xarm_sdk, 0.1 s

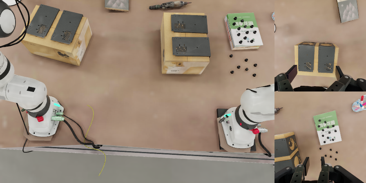R 528 -535 432, -6 -1 -100, -10 -99 2, 31. L 563 460 484, -6 0 -100, -18 -98 1, 88. Camera -278 22 1205, 33 1 -94, 5 -100 1
right.set_servo_cartesian([527.5, -534.7, 432.0, 179.1, 3.4, -6.0])
right.set_gripper_position(304)
left.set_servo_cartesian([563.2, 460.2, 484.0, 179.6, 3.5, -10.4])
left.set_gripper_position(850)

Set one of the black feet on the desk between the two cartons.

right.set_servo_cartesian([490.5, -552.0, 395.7, 179.2, 1.9, -4.5])
right.set_gripper_position(315)
